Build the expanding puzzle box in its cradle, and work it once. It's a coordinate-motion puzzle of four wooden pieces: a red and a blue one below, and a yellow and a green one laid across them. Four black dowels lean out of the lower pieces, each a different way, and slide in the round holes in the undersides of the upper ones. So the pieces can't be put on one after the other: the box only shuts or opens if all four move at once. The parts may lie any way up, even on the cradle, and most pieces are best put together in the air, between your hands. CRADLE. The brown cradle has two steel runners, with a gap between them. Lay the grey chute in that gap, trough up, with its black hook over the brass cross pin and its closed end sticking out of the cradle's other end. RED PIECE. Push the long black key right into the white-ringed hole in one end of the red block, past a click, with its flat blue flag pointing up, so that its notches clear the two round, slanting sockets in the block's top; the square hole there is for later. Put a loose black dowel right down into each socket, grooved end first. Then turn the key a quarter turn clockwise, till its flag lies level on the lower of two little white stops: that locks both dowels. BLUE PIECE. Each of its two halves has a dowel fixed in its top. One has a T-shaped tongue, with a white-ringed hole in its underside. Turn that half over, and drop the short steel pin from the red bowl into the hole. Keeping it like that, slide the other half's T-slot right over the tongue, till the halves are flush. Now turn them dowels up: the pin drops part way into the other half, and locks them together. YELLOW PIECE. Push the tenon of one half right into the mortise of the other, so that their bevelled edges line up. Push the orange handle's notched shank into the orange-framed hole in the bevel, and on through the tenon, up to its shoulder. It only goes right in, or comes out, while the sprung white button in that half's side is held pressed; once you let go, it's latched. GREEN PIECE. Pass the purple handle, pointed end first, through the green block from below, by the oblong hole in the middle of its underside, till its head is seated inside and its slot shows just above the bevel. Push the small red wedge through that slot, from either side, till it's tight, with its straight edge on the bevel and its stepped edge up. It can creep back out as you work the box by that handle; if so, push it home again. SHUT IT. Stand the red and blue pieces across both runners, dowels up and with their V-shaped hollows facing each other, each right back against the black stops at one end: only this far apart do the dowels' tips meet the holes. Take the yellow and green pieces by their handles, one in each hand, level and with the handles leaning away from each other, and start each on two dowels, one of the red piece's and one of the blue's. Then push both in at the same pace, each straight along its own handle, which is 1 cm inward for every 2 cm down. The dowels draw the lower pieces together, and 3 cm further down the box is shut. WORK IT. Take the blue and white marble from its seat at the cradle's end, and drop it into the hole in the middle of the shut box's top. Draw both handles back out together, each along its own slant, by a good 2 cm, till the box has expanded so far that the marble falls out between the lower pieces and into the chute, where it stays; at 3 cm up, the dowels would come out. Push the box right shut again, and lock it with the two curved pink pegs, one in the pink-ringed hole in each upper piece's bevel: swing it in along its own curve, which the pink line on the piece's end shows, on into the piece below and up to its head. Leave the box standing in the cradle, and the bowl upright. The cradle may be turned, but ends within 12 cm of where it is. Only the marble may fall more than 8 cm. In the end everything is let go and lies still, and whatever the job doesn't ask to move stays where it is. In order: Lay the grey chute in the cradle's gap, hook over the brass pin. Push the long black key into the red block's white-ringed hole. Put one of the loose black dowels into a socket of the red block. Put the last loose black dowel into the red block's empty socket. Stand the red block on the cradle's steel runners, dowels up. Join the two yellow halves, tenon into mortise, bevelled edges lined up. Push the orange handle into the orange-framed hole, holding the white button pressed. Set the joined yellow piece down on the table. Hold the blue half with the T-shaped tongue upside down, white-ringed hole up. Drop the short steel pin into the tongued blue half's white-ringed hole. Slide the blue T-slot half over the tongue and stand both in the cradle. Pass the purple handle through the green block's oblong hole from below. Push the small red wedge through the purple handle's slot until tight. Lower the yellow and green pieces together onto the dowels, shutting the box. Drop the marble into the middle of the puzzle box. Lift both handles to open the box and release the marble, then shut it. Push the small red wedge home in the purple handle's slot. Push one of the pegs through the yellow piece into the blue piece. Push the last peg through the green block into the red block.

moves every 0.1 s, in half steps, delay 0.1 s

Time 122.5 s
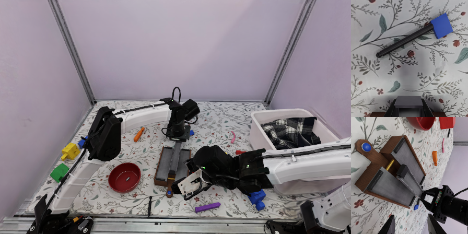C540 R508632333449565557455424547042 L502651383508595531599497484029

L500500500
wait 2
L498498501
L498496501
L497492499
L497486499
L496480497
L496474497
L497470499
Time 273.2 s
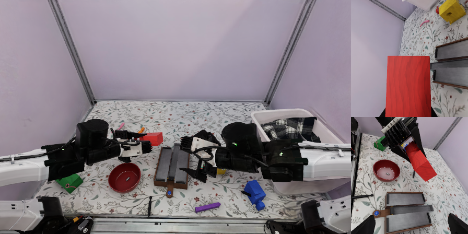C540 R505604329419541541525461589093 L472611349572535560507582443036

R490442487464512550500 L540388441561528486490
R488438484462510551500 L532394447556524485490
R488438482463510553500 L525398454550520483490
R488440484464510550500 L516410468540512482490
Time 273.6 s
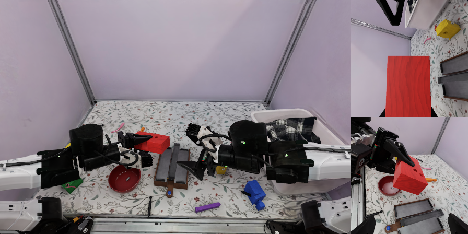C540 R504597328415531542538482591093 L478604340581524553498592461036

R486442487466510549500 L511420475533508481490
R481450495472510543500 L507430487524504482490
R480456502477510536500 L502436495520500482490
R481468504483508528500 L500438500514498481490
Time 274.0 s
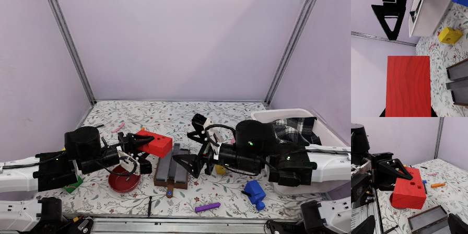C540 R502591326411520542543504590093 L480601337585519550496596471036

R480480509488506520500 L498440501514498481490
R480482509493504516500 L500440500513498482490
R479480512496504514500 L499440498513498482490
R481478511498504513500 L500442500513498482490
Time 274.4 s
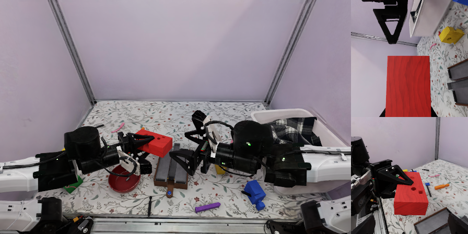C540 R500590327411517543545513588093 L480600337585518550496596472036

R481474511500504512500 L498442501512498480490
R480470513500504512500 L499440498512498480490
R484466512502502512500 L499442498512498480490
R487468510502502512500 L500442500512498480490
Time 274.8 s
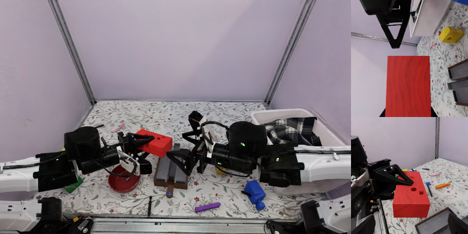C540 R498591328411517543545514588093 L480600337585518550496596472036

R492470507503502510500 L500442500512498480490
R493472504503502510500 L499440498511498482490
R494474506502502508500 L499442498511498482490
R493474508502502508500 L499442498511498482490
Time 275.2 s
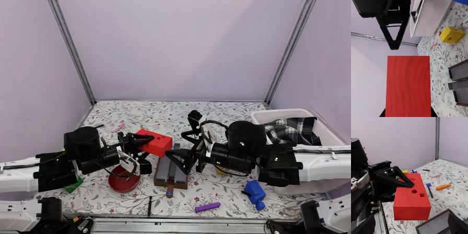C540 R498591328411516543545515588093 L480600337585517550497596473036

R493474508502502508500 L497442499511498482490
R494474506502502508500 L499442498511498482490
R493474504502502508500 L499442498511498482490
R494474506502502508500 L500442500511498482490
R493474508502502508500 L500442500511498482490
R493474508502502508500 L500442500511498482490
R494474506502502508500 L500442500511498482490
R493474504502502508500 L500442500511498482490
R494474506502502508500 L499444498511498482490
R495474507502502508500 L499450498509498483490
R495474507502502508500 L500460500507500487490
R494474506502502508500 L501474502503500494490
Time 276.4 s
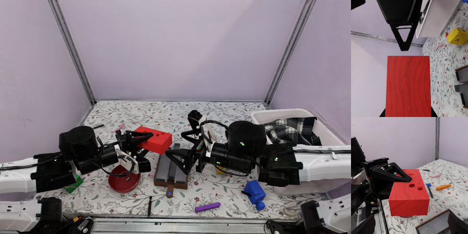C540 R498591328411516543545515588093 L480596336585511551502597476036

R494474506502502508500 L501480502
R494474506502502508500 L501482502
R495474507502502508500 L501482502
R494474506502502508500 L501482502
R494474506502502508500 L501482502
R494474506502502508500 L501482502
R495474507502502508500 L501484502
R495474507502502508500 L501486502
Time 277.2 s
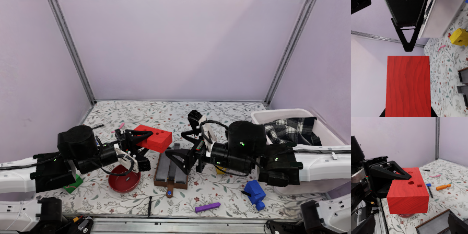C540 R498591328411516543545515588093 L480595336585510551503597476036

R494476506502502508500 L500494500
R493482504501502506500
R495482503501502506500
R494482506501502506500
R497482506501502506500
R497482506501502506500
R496482505501502506500
R495482503501502506500
R495482503501502506500
R496482505501502506500
R496482505501502506500
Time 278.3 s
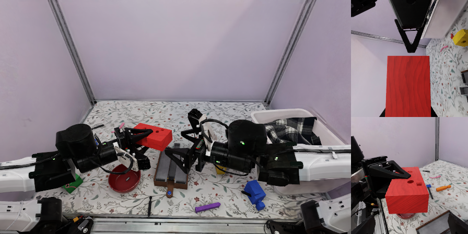C540 R498590328411515543545515588093 L480593336586508551504597477036

R496482505501502506500
R496482505501502506500
R496482505501502506500
R496484505501502506500
R497490504
R499496503
hold
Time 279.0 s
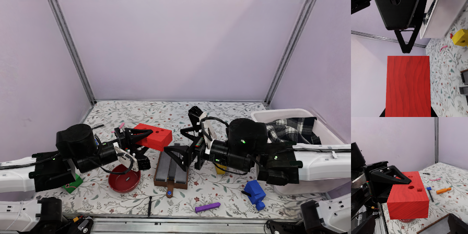C540 R497588329411513544546516588093 L480593336585509551504597477036

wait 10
R496502500
R491504500502498499500
R481506504
R476504506
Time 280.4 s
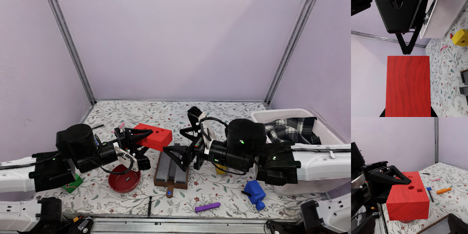C540 R497588329411513544546516588093 L480593336586509551504597477036

R466498510503496501500
R464494509504494503500
R472490507504494503500
R475490505504494503500
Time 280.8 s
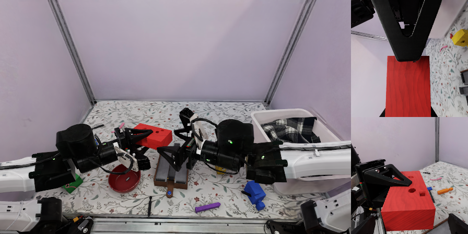C540 R492591331412514544546515587093 L480593336586509551504597477036

R480488505504494503500
R477488504504494503500
R481492504504494503500
R483494503503494501500
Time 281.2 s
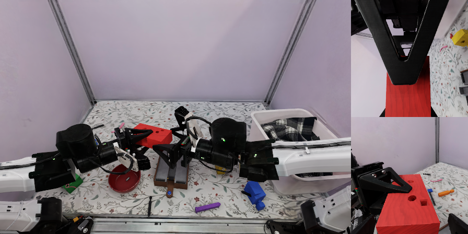C540 R489590333412513545546516587093 L480593336586509551504597477036

R482492501503494501500
R483490503503494501500
R486490499503494501500
R490494499503494501500
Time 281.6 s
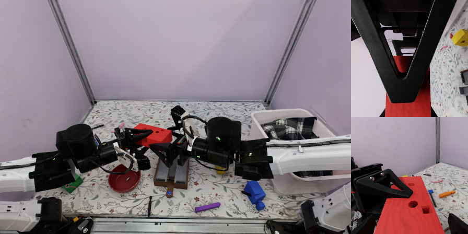C540 R487591334411513544546516587093 L480593336586509551504597477036

R492494498503494501500
R494492497503494501500
R495490496
R495490496503496501500
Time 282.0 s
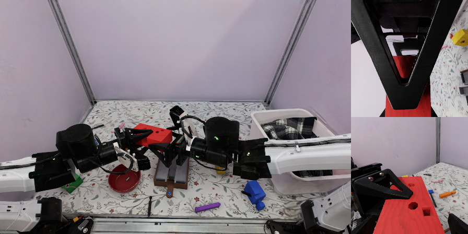C540 R486591334411514544546516587093 L480593336586509551504597477036

R495490496
R495492496
R495492496503494501500
R497494495503494501500
R496494493503494501500
R497494495503494501500
R497496495503494501500
